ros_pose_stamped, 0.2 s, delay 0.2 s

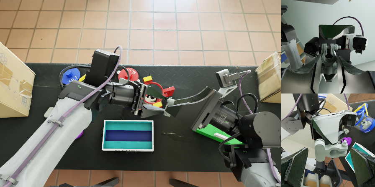R 254 -53 245, 50 86 8, 47 -19 -86, 84. L 262 -32 232, 2 -90 -44, 84 -23 50, 28. Camera 102 30 702, 38 1 -93, 1 -100 0
right_pose: {position: {x: 0.2540, y: -0.0531, z: 0.2454}, orientation: {x: -0.679, y: 0.000, z: -0.367, w: 0.636}}
right_gripper: {position: 0.0836}
left_pose: {position: {x: 0.2616, y: -0.0317, z: 0.2324}, orientation: {x: 0.744, y: 0.408, z: -0.246, w: 0.470}}
left_gripper: {position: 0.0285}

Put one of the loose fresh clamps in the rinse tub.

right_pose: {position: {x: 0.2343, y: -0.0899, z: 0.2297}, orientation: {x: -0.714, y: 0.001, z: -0.350, w: 0.606}}
left_pose: {position: {x: 0.2518, y: 0.0122, z: 0.2219}, orientation: {x: 0.819, y: 0.362, z: -0.174, w: 0.409}}
left_gripper: {position: 0.0000}
